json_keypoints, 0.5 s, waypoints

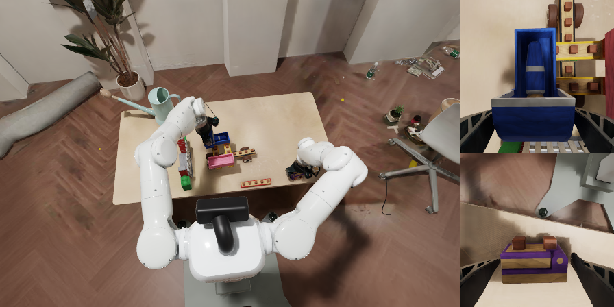R 393 -379 27, 0 0 -100, -25 97 0, 81. L 558 67 169, 3 -18 -98, -99 -11 -1, 75. Camera -138 -21 1304, 46 -1 -89, -6 -100 -2
{"right": {"points": [393.5, -378.8, 147.3, 405.8, -427.7, 27.3, 380.1, -330.1, 27.3]}, "left": {"points": [554.7, 88.3, 287.1, 511.0, 61.6, 168.6, 605.6, 71.9, 169.6]}}

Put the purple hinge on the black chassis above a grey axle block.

{"right": {"points": [393.4, -378.5, 144.5, 399.2, -399.3, 24.5, 388.3, -357.9, 24.4]}, "left": {"points": [554.6, 88.6, 286.9, 510.7, 61.7, 168.4, 605.8, 72.2, 169.5]}}
